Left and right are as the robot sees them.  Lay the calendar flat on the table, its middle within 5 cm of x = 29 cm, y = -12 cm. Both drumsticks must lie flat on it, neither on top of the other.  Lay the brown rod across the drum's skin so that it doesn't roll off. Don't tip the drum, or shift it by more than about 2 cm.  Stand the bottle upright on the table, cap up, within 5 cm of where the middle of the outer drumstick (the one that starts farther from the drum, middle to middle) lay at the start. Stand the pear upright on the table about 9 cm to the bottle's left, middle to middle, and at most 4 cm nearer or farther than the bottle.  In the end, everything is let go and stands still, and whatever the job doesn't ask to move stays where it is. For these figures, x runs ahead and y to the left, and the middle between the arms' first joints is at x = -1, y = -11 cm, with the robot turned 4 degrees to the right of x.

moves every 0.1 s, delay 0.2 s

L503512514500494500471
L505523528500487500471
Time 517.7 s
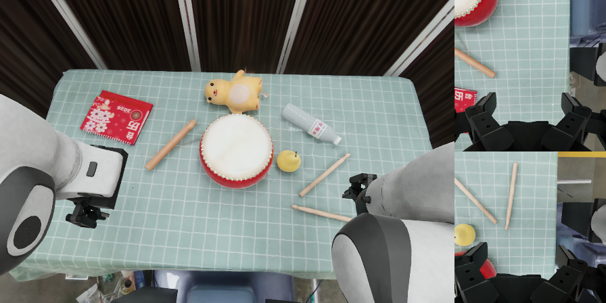C569 R564635261501600498490498401085e553547145 L440631274500600500489500401085e428548156

L509539546500479500474
L512552558499474500484
L515560566498471500494
L517563570497469499500
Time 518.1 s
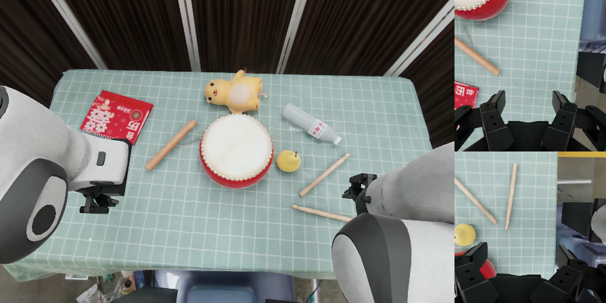C569 R564635261501600498490498401085e553547145 L441636280500600502501502400059e429545163

L518563572497469499500
L518562573498468498500
L517562573499468498500
L516563572499468499500
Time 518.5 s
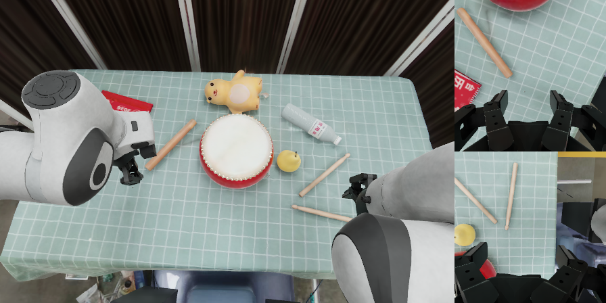C569 R564635261501600498490498401085e553547145 L444652298499600501530501405056e433540189

L515563571499469499500
L513564571499469500500
L511559565500472501500
L510553558500476501500
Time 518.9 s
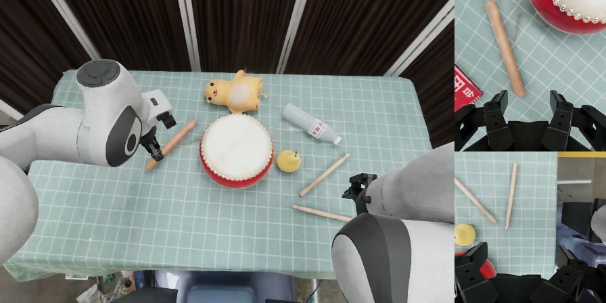C569 R564635261501600498490498401085e553547145 L449669316501600500558499419056e434544216

L507537540500484501500
L504521526501491501500
L501509515501495502500
L499501509502497502500
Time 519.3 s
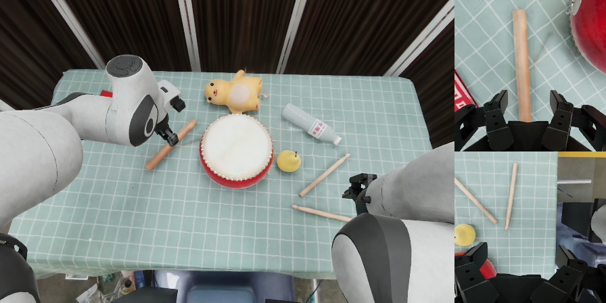C569 R564635261501600498490498401085e553547145 L452684329502600498574498433056e435553235

L498499506502498502500
L498500504
L499501502
hold
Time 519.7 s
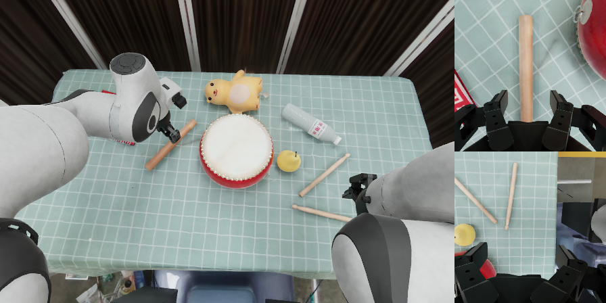C569 R564635261501600498490498401085e553547145 L452685332501600499576498435056e435554237

hold
hold
L499502500
L499502499
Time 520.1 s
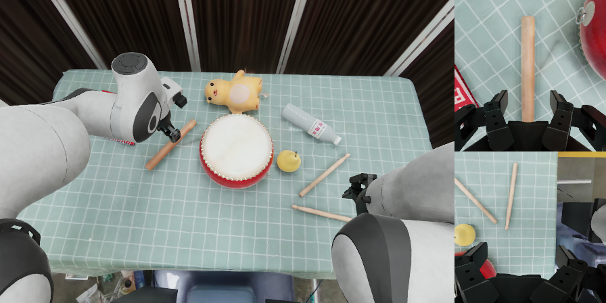C569 R564635261501600498490498401085e553547145 L452684333500600500577500436056e436554237

hold
hold
hold
hold
